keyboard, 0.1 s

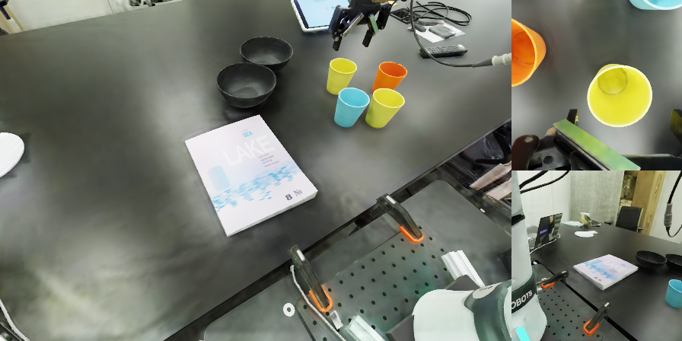R 269 349 671, 0 100 0, -96 0 -29, 88. Camera 483, 2 81 58, 100 -3 0

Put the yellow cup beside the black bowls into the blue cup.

> f8
